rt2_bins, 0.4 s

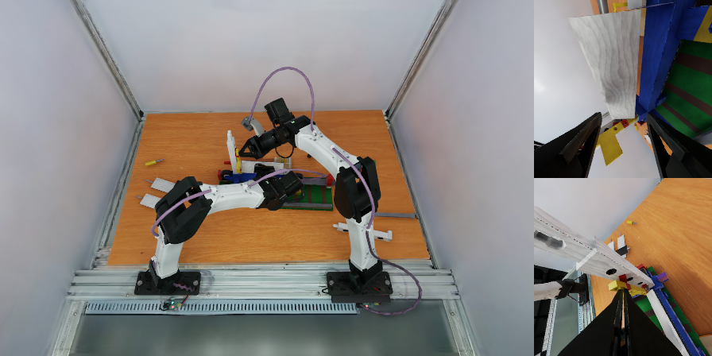R 376 70 203, -3 82 -57, 76 -36 -55, 0. L 347 22 121, 83 29 -47, -52 13 -84, 59. Camera -173 -9 944, 52 0 -85, 0 -100 0

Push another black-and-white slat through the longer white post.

0 131 111 141 132 120 131 255 86 133 120 127 144 127 91
